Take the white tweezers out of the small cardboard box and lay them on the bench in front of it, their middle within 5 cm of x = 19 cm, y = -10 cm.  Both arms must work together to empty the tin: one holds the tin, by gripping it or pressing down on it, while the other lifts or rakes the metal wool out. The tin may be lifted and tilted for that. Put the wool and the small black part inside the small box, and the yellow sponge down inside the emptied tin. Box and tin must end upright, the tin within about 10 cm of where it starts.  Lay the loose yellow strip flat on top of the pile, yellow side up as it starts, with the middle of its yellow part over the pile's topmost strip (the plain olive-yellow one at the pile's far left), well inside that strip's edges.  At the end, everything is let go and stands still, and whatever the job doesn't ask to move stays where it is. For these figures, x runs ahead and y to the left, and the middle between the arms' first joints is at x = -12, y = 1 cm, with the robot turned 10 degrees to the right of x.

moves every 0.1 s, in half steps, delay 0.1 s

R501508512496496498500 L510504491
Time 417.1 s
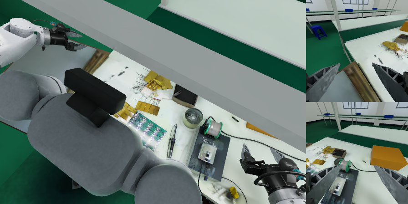C565 R585635272513556582599501484082e516607172 L412666411572556540549498413083e359606312

R501516523494492494500 L519508482500502500500
R503536551486482490491 L542516459501506497500
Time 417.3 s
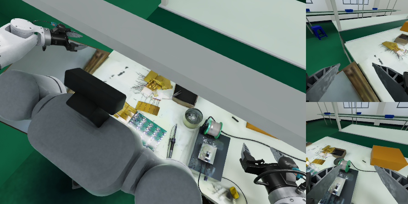C565 R586637273512557581599499486082e519607172 L413667409573556539549498413083e359607310

R503552573479474487491 L560522443501508497500
R501568598473464482484 L582532421501512497500
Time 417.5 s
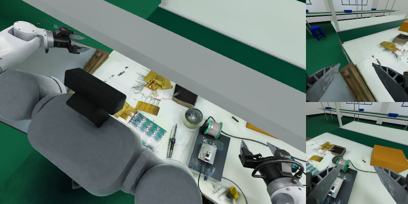C565 R587642280509562578600494494074e528605174 L419669404574555538547498412083e359607308

R502576610469460480488 L593534413502514496500
R499580616467456479483 L598536405501514494500
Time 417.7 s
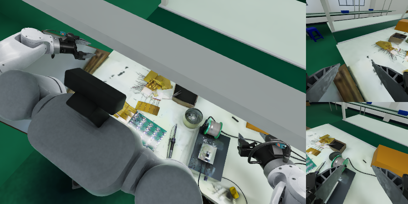C565 R588649290505570571599486507064e542602179 L428672397576554536543499410083e358608304

R500580618467456479488 L598536405499514496500
R493578618472464480483 L599534404501516497500
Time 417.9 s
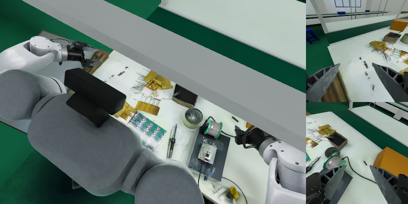C565 R589657301500577563595481523053e557598189 L438676388578553533539499408083e358609302

R483574615476472482489 L602532405501516497500
R457564608490492492492 L602530405499518498500
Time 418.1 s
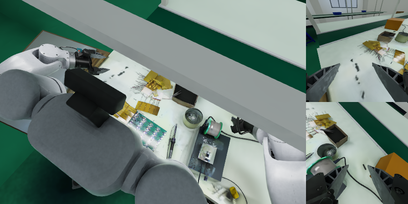C565 R588665312501582557591477533043e568595201 L448679379580552529534500406083e358610302

R439554606502510499500 L603528406497520499500
R417548592511524505500 L605522410498522501500
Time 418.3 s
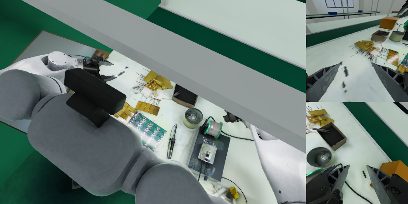C565 R584669324505581558593475527041e574593211 L458682370582552524528499404083e359610305

R435530554508516504500 L566512444498516501500
R423530550513522508500 L567512445498516504500
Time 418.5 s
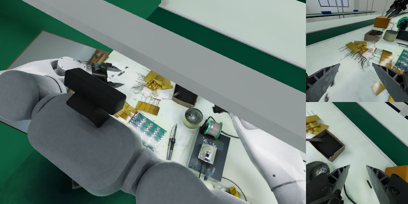C565 R577672330507579561595476519041e577592218 L466684363583553518522499402083e360610309

R417528570519542511500 L582522432500524507500
R384538578518544517500 L600522408498534508500
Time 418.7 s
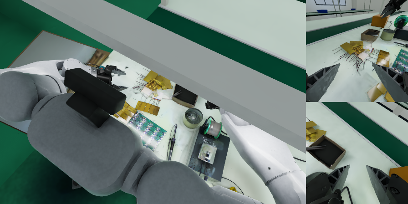C565 R572674337517574565598478500041e579594226 L474686356583555512516499401083e362611315

R382538561505544521500 L584530417501540512492
R381536542492542527500 L577530421503548512492
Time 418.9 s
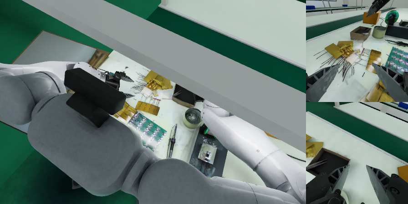C565 R563678343524573564597485481041e581597238 L481690347580560500501499400080e366615321

R386522524477540535491 L562528439505546514485
R392516505466540540491 L553524450503542512489
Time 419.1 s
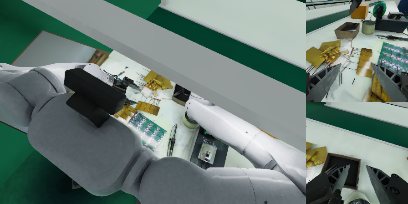C565 R552681344523581553594495466037e580600250 L487694339575565487484499401072e370623324

R401508504465542541490 L535518467503530508493
R403508500463544542494 L524512479502518503500
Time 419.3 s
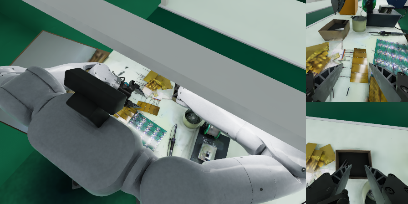C565 R542682344518591538587503451031e578602259 L491696335571567479472500404066e374628325

R416508501467538537492 L510506491502508503500
R426506502472532533494 L503502498
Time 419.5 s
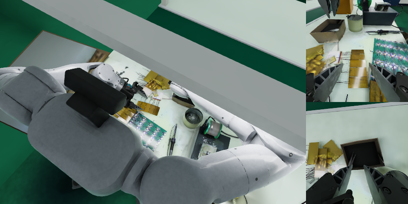C565 R534683343509597524578508438026e575604267 L492697334570568477469500405066e376630326

R450506500480524523500
R469504501487516513500
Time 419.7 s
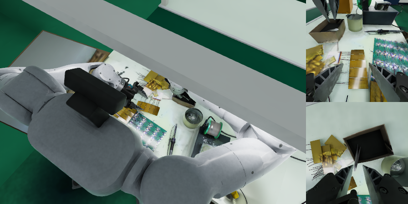C565 R528683343502599515571509430023e574605271 L492697334569568477469500405066e376630326

R486504500494508506500e495494513
R494502502e498492508
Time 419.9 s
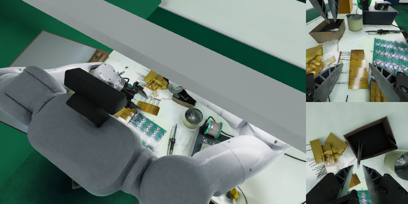C565 R526684342500599512568509427023e573605272 L492697334569568477469500405066e376630326

hold
hold
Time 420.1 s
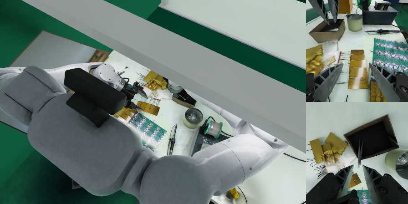C565 R526684343500599513568509427023e573605272 L492697334569568477469500405066e376630326

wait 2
R500506500498500501500 L501506497
R501510497498500504500 L501514497
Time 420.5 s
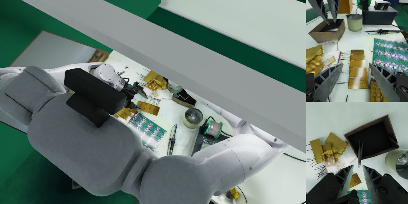C565 R526684343500599512568509427023e573605273 L492697334569568477468500405066e376631326

R501520497499498506500 L498526497499498498500
R502526496497500507500 L498534497
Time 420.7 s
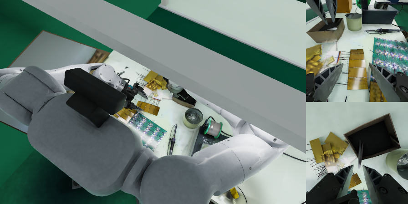C565 R526686343497599512568511428023e573605272 L492699334570568477469501405066e377631326

R506528494496502505500 L497536495
R504528495498500504500 L498532497498498501500
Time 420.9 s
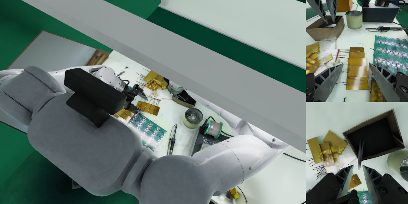C565 R526688343496599511568511427023e573606272 L492702333570568477469500405066e377633325

R502520496 L499522498
R502514496 L499514498
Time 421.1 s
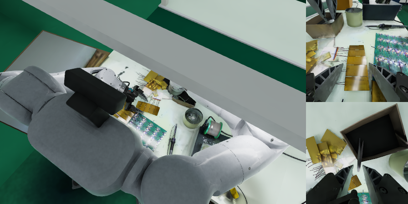C565 R526690342495599511568512428023e573607272 L492704333570567478469500405066e378634324

R502506499500500500478 L494512499499498503472
R501504497500500500478 L493512500499498503473
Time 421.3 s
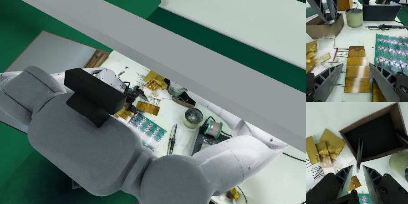C565 R526691342495599511568512428011e573607272 L493704333571567478470501405055e378634324

R501502497500500500490 L492512498499498503483
R501502497500500500492 L492510498499500503488
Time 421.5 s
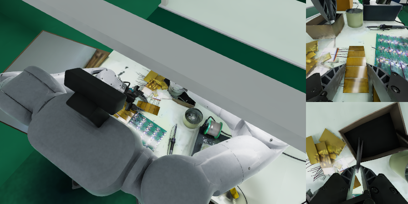C565 R526691342495599511568512428009e573608272 L493704333571567478470501405051e378634324

R501502497500500500492 L492510498499500503488
R502502499500500500492 L492510498499500503488
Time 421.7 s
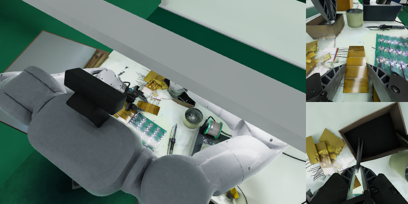C565 R526691342495599511568512428009e573608271 L493704333571567478470501405051e378634324

L493510500
L493510500
L493510500
L493510500
L493510500
L493510500
L493510500
L493510500
R499496498504500495492 L490502499
R498490497509500489492 L488494501
R489482488518498480492 L487476502
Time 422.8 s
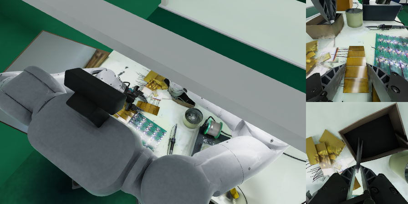C565 R526691342499599514568511428009e573607271 L492704333570568478470500405051e377633324

R488476482524498474492 L489458505
R475478459522494475492 L486448519497488499490
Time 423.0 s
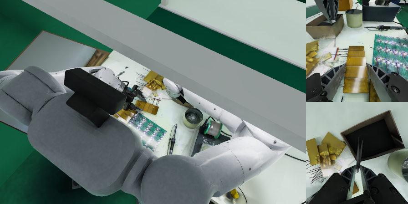C565 R526689340509597523569511429009e573607270 L491700333570568478470500405051e375630325

R468482445520490479492 L484446530496476498490
R463500431508486487492 L482456548493460497490
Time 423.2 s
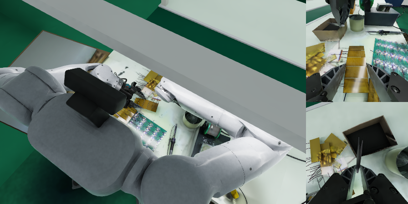C565 R523687335516594531572511431009e574607269 L490694336573567483478499402051e373627324

R465514427501486494492e504482502 L480466559491446497490
R474532443499490498492e500488507 L482478573491436497490
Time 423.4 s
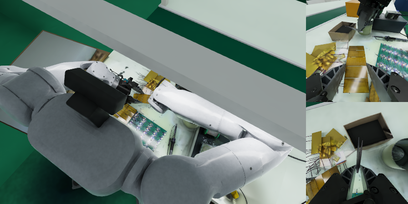C565 R520689328516593532575509435009e574606269 L488690343576565495498496400051e370624321

R483540461501492497492 L487484577489432498490
R489550481 L506494580493428500490
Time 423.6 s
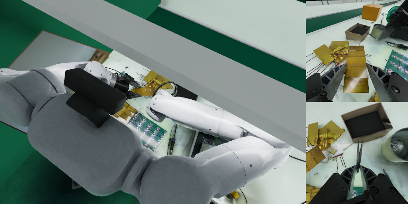C565 R519692324517593533577509436009e574606270 L487688352575565512522492403051e369627316

R489560488 L523498584498428501490
R496552498 L546504582501430502490
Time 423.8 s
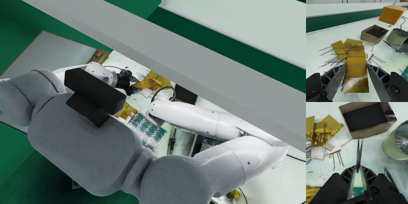C565 R518698323516593533577509437009e573608270 L487689361567567532548493412051e374636310

R496542498 L559512583503432505490
R498524501498498501514 L560520568503446505490
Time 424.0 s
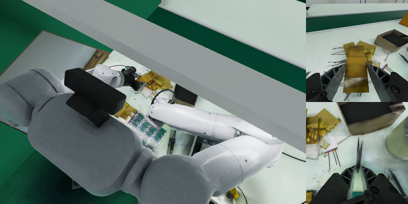C565 R518702323516593533577509437009e572611270 L491691371554568549569498427051e386649304

R498512501498498501512 L555526552502458503490e617564491
R499504503500500500510e496494512 L533532531501474502490e567530506
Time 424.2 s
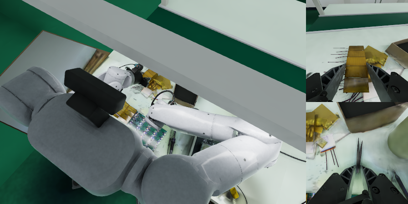C565 R518704323516593532578508438019e572611271 L496694377545568558579500439051e398656302

Re496494512 L521530513500488500490
L504524507501494502514
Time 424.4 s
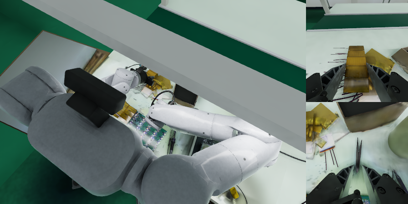C565 R518704322516593532578508437020e572611271 L498696378542568560582500443051e402658303

L501516502500498500514
L500508500498500501511
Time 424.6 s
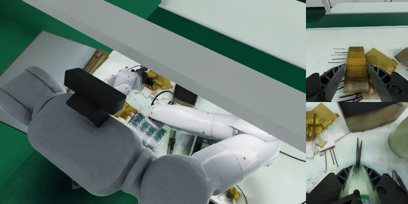C565 R518704322516593532578508437020e572610272 L499698378542568561582500443062e403658303

L497504499e495496511
Le494496509
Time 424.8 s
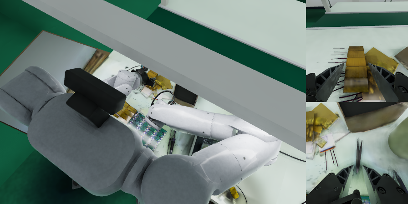C565 R518704323516593532578508437020e572610272 L499698378541568560582500443063e403658303

hold
hold
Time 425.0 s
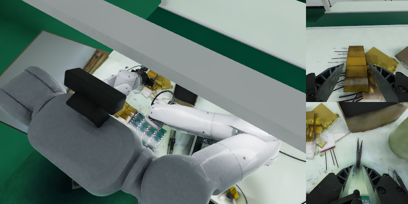C565 R518704323516593532578508437020e572610272 L499698378541568560582500443063e402658304

hold
R500488500 L498498501
R500480500 L498494501
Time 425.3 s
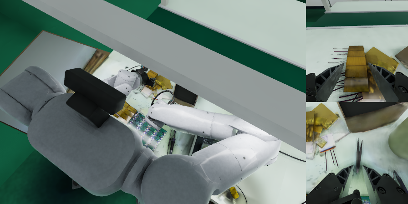C565 R517704323516593532578508438020e572610272 L499698378541568560582500443063e402658304

R501456502 L500484500
R503440501500502500500 L498476501
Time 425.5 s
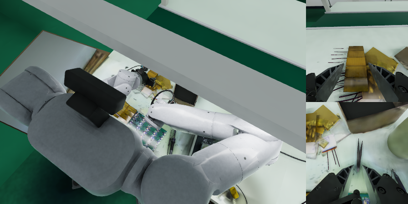C565 R517700322516594531578508437020e572608272 L499697378541569560582500443063e402658304

R514430510505514504500 L507470496501504497500e490494517
R527430515507524507500 L512466489502506496500e484490523
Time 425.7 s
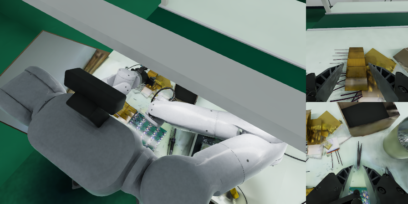C565 R518694323516594531575509435020e574605270 L499694378542568559582499443063e402658305

R551444521509544513500 L521468471505518497500
R566458526511558517500e521482449 L534472453503526493500
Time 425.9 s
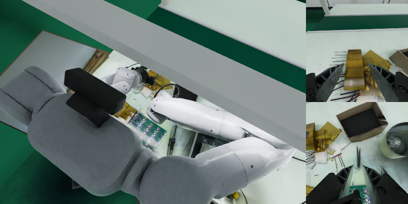C565 R522688324516594532565514425020e576603266 L501691375546567558579499438063e400656307

R579472528512566518500e518490444 L542476440503534493500
R586476534515570519500 L550478430504538492500
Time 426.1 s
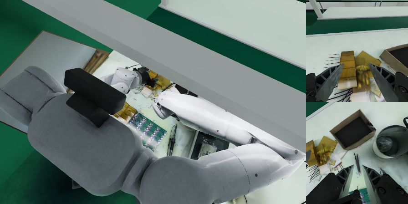C565 R529685327517593532545521413020e578602261 L506688369555565552571497430063e397655309

R595482530511570517500 L552478427504542492500
R599488522507566514500 L551480425504542492500e478472549
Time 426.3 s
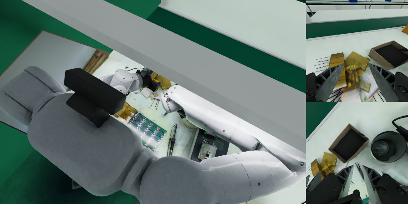C565 R538683330518593531520527406020e579603256 L511686361564562544559496420063e395652313

R614494519500560507500 L550478428506540491500e486474551
R624500515494556502500 L551480425506542491500
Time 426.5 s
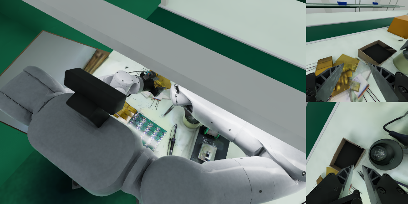C565 R548682332521594527499528404020e579603254 L517684354572559536547495412063e393650317

R633502511489550498500 L554486423504542492496
R637504509487546495500e497508509 L555492424503540493500
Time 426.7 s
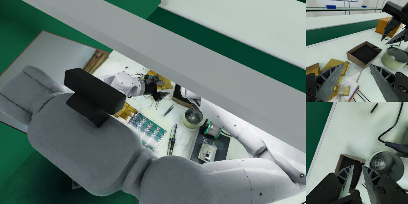C565 R561683333526595519481524405020e579603254 L522682345579556525533495406063e394649321

R632508503487542495500e496512515 L558500422504540495488
R619518494486540497500 L562504420504540495490
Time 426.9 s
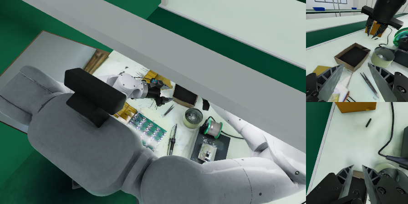C565 R575683334531595510468521408020e579604255 L528682337583554514519496402057e397649325

R606528474487536499500 L564506416503540493485
R594530463487530499500 L562506417503540493489
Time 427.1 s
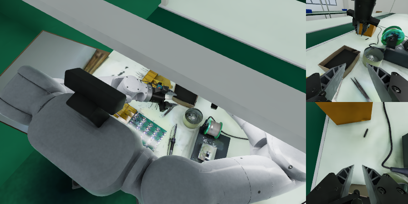C565 R587686332532595502456517412020e579604256 L534682328585552502504497400048e401649328

R583540449488526501500 L562506417502540496485
R578544440488526501500 L565506418504540495490
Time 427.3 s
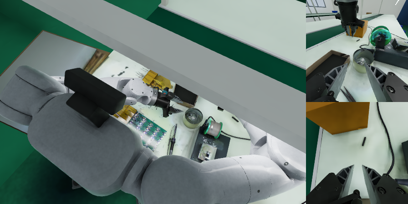C565 R595689327532595495448513416020e578605256 L540683319585551489489497401039e408650331

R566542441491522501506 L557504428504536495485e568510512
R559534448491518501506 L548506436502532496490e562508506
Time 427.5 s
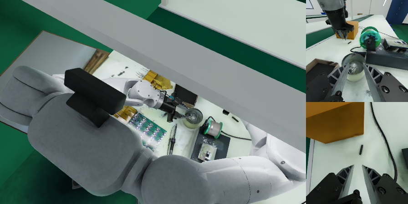C565 R602694322531594490441510420022e578607255 L546683311584550478475499403030e414651332

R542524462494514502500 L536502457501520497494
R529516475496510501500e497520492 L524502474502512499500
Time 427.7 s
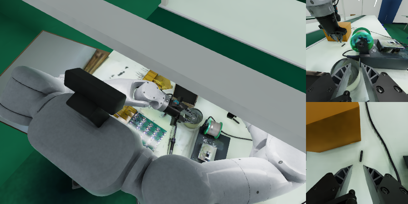C565 R607696318530594486437508423025e578608254 L550684306583549472468500405025e419651333

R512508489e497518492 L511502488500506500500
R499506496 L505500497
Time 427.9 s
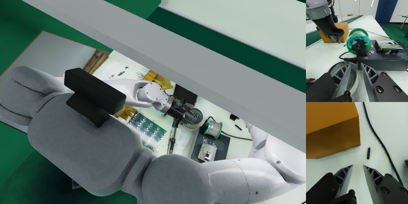C565 R609697316530594484436508424025e578609254 L551684305582548470465500406025e421651333

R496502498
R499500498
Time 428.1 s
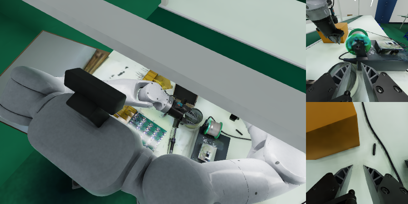C565 R608697316530594484436507424025e578610254 L552684305582548470465500406025e421651333

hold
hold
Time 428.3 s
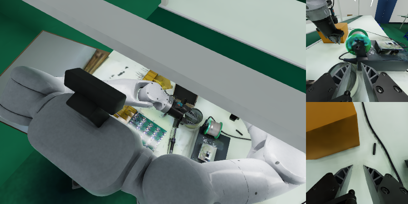C565 R608697316529594484436507424025e578610254 L552684305582548469465500406025e421651333

hold
R501500490 L500508500
R501500480497500502500 L500514500
R504502456494500506500 L499522498
